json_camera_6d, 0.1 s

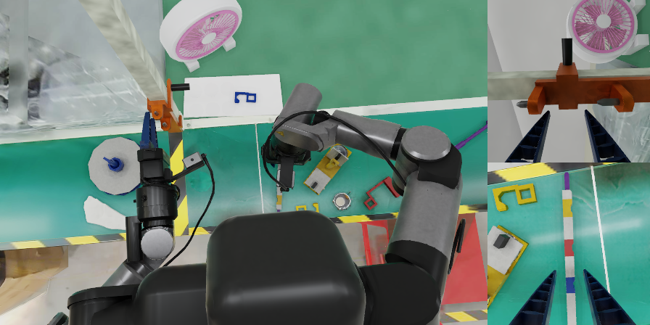R 103 5 1118, -2 39 92, -100 -6 1, 36. L -215 -95 939, -8 -98 17, 0 17 99, 47. Camera 1147, 0 -17 -99
{"right": {"position": [0.103, 0.005, 1.118], "rotation": [-0.058, 0.917, -0.395, -0.998, -0.061, 0.006], "gripper": 0.036}, "left": {"position": [-0.215, -0.095, 0.939], "rotation": [0.996, -0.083, 0.017, -0.003, 0.167, 0.986], "gripper": 0.047}}

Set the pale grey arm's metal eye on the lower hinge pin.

{"right": {"position": [0.104, 0.006, 1.126], "rotation": [-0.054, 0.919, -0.390, -0.998, -0.054, 0.011], "gripper": 0.036}, "left": {"position": [-0.215, -0.095, 0.939], "rotation": [0.996, -0.083, 0.017, -0.003, 0.169, 0.986], "gripper": 0.048}}
